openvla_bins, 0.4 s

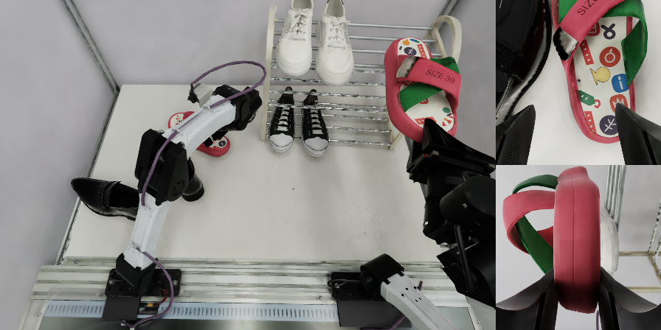R 333 -61 530, 36 -81 47, 0 51 86, 28. L -131 -108 912, -66 -8 75, 59 -67 44, 63. Camera 861, -1 -51 -86

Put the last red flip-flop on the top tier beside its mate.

128 128 128 128 128 128 0 128 132 135 132 125 127 187
